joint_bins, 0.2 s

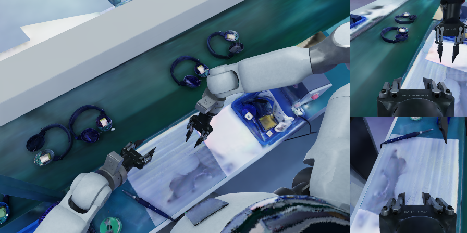R joints 32 37 -102 107 40 -7 -46, 307 -129 105, -23 48 -85, 95 31 -8, 38. L joints 41 -27 28 -124 -50 33 8, 369 19 151, 34 -69 -64, -90 -44 0, 51. Camera 108 56 1008, 34 -19 -92, -49 -87 0

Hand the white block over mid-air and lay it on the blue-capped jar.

132 101 125 121 111 150 112 100 124 124 129 132 129 131 131 126
